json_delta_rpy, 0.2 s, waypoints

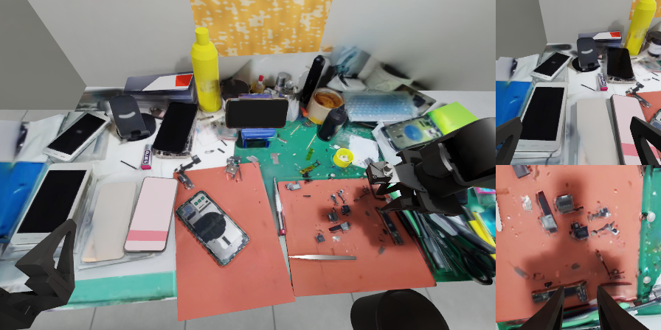R 496 -294 69, 3 14 -99, 100 -8 2, 29. L 441 242 148, 94 2 -35, 2 -100 0, 99. Camera 364 -4 422, 52 -9 -85, -6 -100 7

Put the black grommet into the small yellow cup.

{"right": {"position": {"x": -13.2, "y": -11.3, "z": -5.0}, "rotation": {"roll": -3.3, "pitch": 1.5, "yaw": 9.3}, "grip": 0.30}}
